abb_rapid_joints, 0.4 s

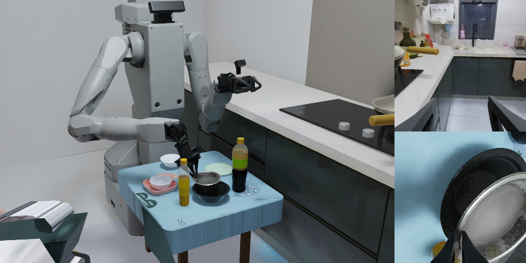R joints -29 -37 52 104 47 -14 69, 551 -69 88, 34 24 -91, 74 52 42, 7. L joints 7 7 -11 -128 9 37 -20, 606 178 462, 99 7 12, 7 -100 0, 55. Camera 1974 -814 875, -83 44 -34, 47 88 0
T_ROB_R: MoveAbsJ [-28.8,-37.4,51.9,104.1,46.5,-14.2,68.6], vmax, fine, tool0;
T_ROB_R: g_MoveTo 7.2;
T_ROB_L: MoveAbsJ [7.3,7.2,-11.0,-127.5,8.7,36.6,-20.3], vmax, fine, tool0;
T_ROB_L: g_MoveTo 55.0;

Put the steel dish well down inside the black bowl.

T_ROB_R: MoveAbsJ [-29.7,-33.7,52.6,100.9,47.7,-17.1,68.9], vmax, fine, tool0;
T_ROB_R: g_MoveTo 0.0;
T_ROB_L: g_MoveTo 55.6;
